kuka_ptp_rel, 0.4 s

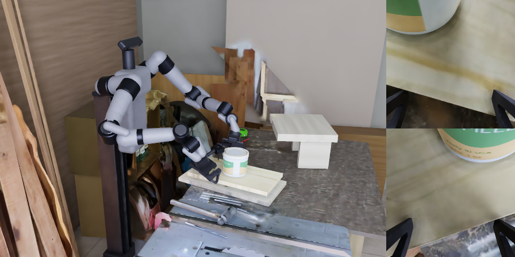R joints -11 55 -10 -117 7 51 -68, 463 -232 56, 14 50 -86, 85 -51 -16, 90. L joints -36 18 -41 -90 -8 49 -69, 497 -34 50, -7 -52 -85, -98 -14 17, 90. Camera 901 -1661 815, -31 88 -34, 94 34 0

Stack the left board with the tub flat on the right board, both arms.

R: PTP_REL {A1 0.40, A2 0.14, A3 0.20, A4 0.22, A5 0.06, A6 -0.93, A7 0.09}
L: PTP_REL {A1 0.30, A2 0.00, A3 -0.01, A4 0.15, A5 -0.07, A6 -0.15, A7 0.68}
